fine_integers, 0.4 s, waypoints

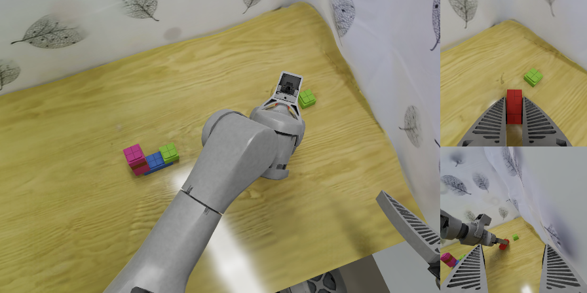R 291 -253 220, 92 1 -39, -13 -94 -32, 119. L 559 -159 25, 44 -32 -84, -59 -81 0, 31. Camera 234 78 831, 34 -11 -93, -30 -95 0
29076,-25319,21984,-24273,4270,-16023,11861,55902,-15899,2458,27160,-8787,8084,3076

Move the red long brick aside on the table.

29076,-25323,21983,-24274,4271,-16023,11861,55858,-15573,4944,27065,-8998,8049,0
